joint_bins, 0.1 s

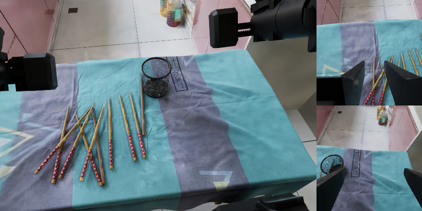R joints -2 70 75 -45 0 -1, 350 -242 287, 76 -2 -64, -2 -100 1, 86. L joints -2 74 73 -49 0 4, 348 219 238, 64 -3 -77, -8 -100 -3, 27. Camera 14 8 550, 56 -13 -82, -20 -98 1

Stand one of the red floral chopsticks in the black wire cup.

120 128 128 128 127 127 255 126 142 131 119 129 141 47
